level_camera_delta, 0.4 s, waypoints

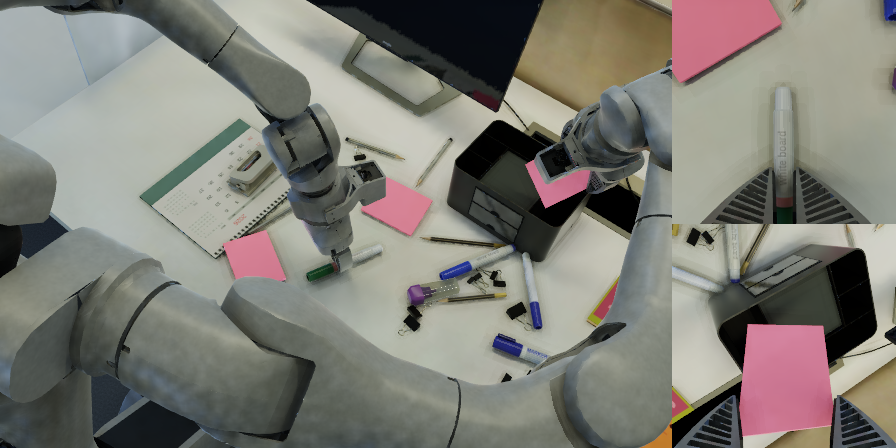R 367 862 705, 12 86 49, -42 -40 82, 71. L 17 1053 651, 15 99 8, 45 0 -89, 14. Camera 1074, 1 82 57, 100 -1 0

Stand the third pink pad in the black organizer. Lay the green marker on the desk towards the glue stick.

R508500541498483468489 L503498501500500499486
